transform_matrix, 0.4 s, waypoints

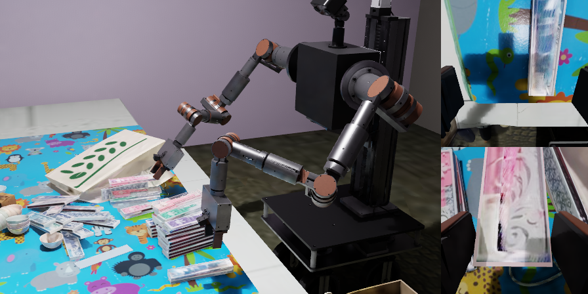R 614 -262 112, 63 -3 -77, -4 -100 1, 50. L 588 385 156, 9 0 -100, -2 -100 -1, 72. Camera 1034 1674 946, -32 -88 -34, -94 34 0
right matrix: 0.774 -0.037 0.632 0.614 -0.023 -0.999 -0.030 -0.262 0.633 0.009 -0.774 0.112; gripper: 0.050
left matrix: 0.995 -0.020 0.094 0.588 -0.020 -1.000 0.003 0.385 0.094 -0.005 -0.996 0.156; gripper: 0.072

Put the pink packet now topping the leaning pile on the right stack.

right matrix: 0.763 0.148 0.629 0.568 0.115 -0.989 0.092 -0.139 0.636 0.002 -0.772 0.173; gripper: 0.039
